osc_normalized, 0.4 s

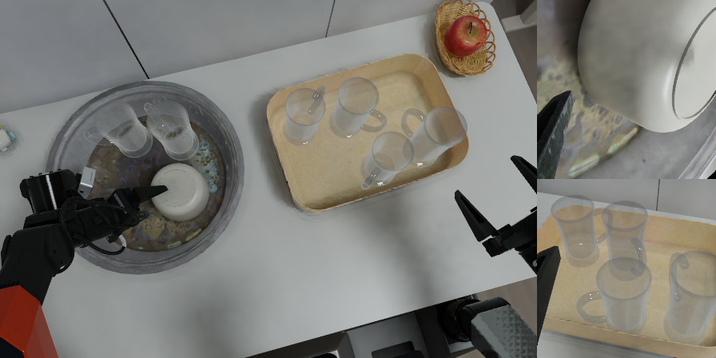R 219 -294 286, 96 24 -14, 24 -97 0, 91. L 368 199 62, 24 -70 -68, 23 -64 74, 87. Camera 166 31 839, 24 -7 -97, -27 -96 0

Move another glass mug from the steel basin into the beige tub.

[0.000, 0.000, 0.000, 0.000, 0.000, 0.000, -0.99, -0.010, 0.014, 0.041, 0.000, 0.001, -0.001, -0.90]
